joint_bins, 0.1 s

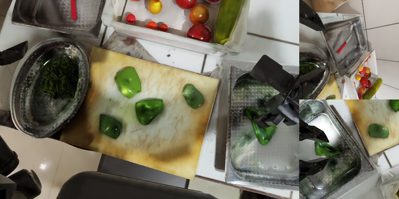R joints 68 -118 -64 -125 -73 75 16, 349 -280 81, 0 0 -100, 90 -43 0, 47. L joints 3 7 48 -130 -31 47 -91, 374 444 134, 76 -30 -58, -37 -93 1, 103. Camera 168 5 770, 19 5 -98, 27 -96 0

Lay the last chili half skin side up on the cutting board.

128 128 128 128 128 128 128 118 128 128 128 128 128 128 128 255
